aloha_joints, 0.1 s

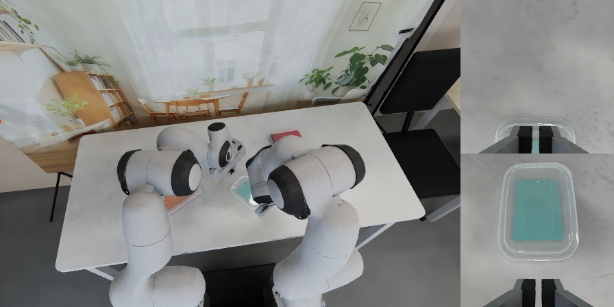R joints 10 12 7 -155 104 175 -84, 343 -174 66, 19 19 -96, 67 -74 -1, 5. L joints -4 33 -20 -119 -4 144 -15, 505 -25 67, -18 -17 -97, 68 -74 0, 5. Camera -131 20 1182, 55 -4 -83, -10 -99 -2
[-0.077, 0.580, -0.342, -2.076, -0.074, 2.517, -0.262, 0.07, 0.178, 0.217, 0.127, -2.711, 1.823, 3.048, -1.459, 0.06]

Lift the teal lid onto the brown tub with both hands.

[-0.068, 0.594, -0.350, -2.061, -0.069, 2.508, -0.260, 0.09, 0.177, 0.218, 0.127, -2.711, 1.836, 3.054, -1.475, 0.10]
